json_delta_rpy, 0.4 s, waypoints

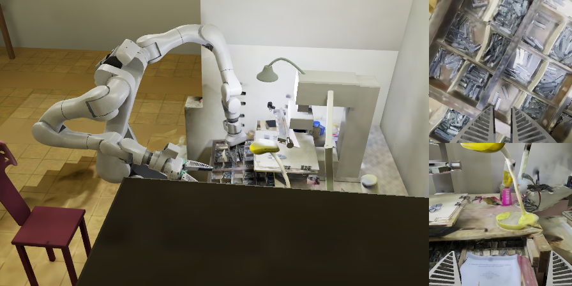R 357 -261 155, 94 0 -35, -1 -100 -2, 119. L 459 192 -77, 14 0 -99, 86 50 12, 21. Camera 514 -1551 1217, -8 82 -56, 99 10 0

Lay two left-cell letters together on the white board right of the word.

{"left": {"position": {"x": 0.4, "y": -0.6, "z": -2.8}, "rotation": {"roll": 3.1, "pitch": 0.2, "yaw": -22.1}, "grip": 0.19}}
